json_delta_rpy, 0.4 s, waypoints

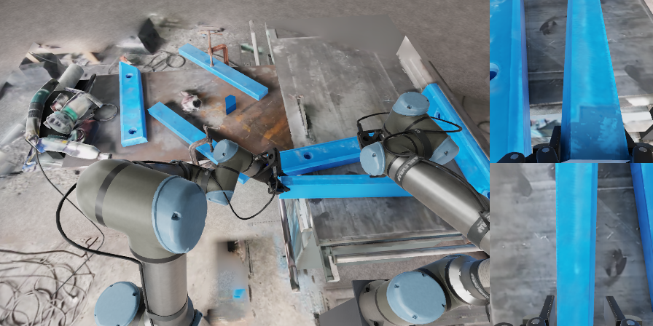R 410 -393 168, 0 0 -100, 100 -1 0, 48. L 410 -105 87, 0 -71 -71, -100 -1 0, 50. Camera -103 47 995, 56 0 -83, -3 -100 -1

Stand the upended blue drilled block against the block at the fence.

{"right": {"position": {"x": -2.4, "y": 4.7, "z": -88.6}, "rotation": {"roll": 0.0, "pitch": -0.1, "yaw": 0.0}, "grip": 0.88}, "left": {"position": {"x": 0.1, "y": 0.1, "z": -0.1}, "rotation": {"roll": 0.0, "pitch": 0.1, "yaw": 0.0}, "grip": 0.12}}
